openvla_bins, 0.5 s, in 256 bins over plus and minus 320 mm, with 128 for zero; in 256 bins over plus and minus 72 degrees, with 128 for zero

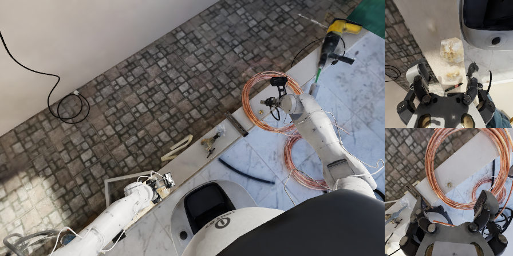R 427 -143 1009, -3 -20 98, 100 -6 2, 119. L -179 319 971, 16 20 97, 41 88 -25, 93. Camera 1099, 0 -28 -96

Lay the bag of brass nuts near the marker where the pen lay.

128 128 128 128 128 128 255 128 132 138 128 128 128 200
